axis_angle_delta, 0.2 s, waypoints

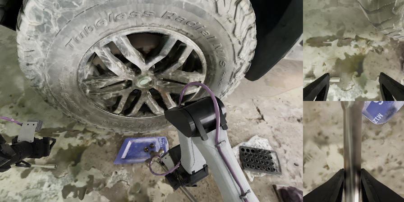R 205 -106 85, 14 19 -97, 63 -78 -6, 21. L 299 409 257, 63 -6 -78, -6 -100 4, 66. Camera 45 -3 872, 59 -1 -81, -1 -100 1

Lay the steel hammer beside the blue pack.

right position: 2.8 4.5 1.3; rotation: 0.13 -0.99 0.04 6.1; gripper: 0.0
left position: 1.2 1.7 -2.6; rotation: 0.25 -0.90 -0.36 5.4; gripper: 6.6
